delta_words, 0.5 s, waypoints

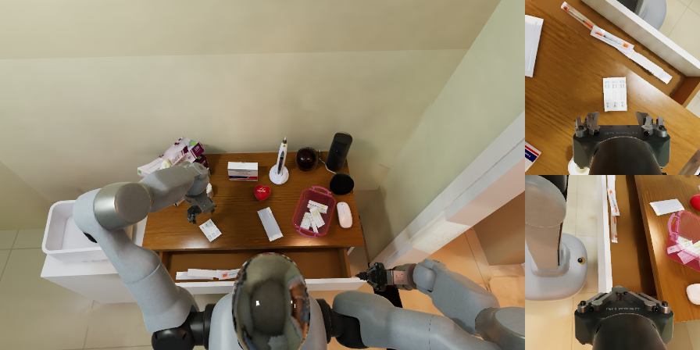R 356 1179 295, -47 85 24, 4 -25 97, 0. L -213 1151 506, -1 100 0, -80 -1 -59, 69. Camera 1240, 1 85 52, 100 -1 0

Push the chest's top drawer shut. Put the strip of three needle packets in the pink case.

R left 13 down 42 near 19 tipaway 0 open 1 L right 14 down 38 near 13 ccw 2 tipright 1 open 1
